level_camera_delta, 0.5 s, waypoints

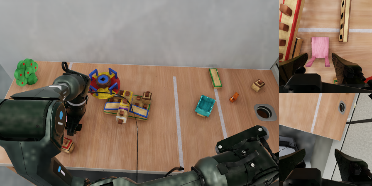R 298 569 152, 46 88 11, 85 -47 23, 85. L -222 679 369, -25 97 1, 4 0 100, 73. Camera 712, 0 81 58, 100 0 0

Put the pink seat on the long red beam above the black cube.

R500500501500500500499 L493510500500498501501
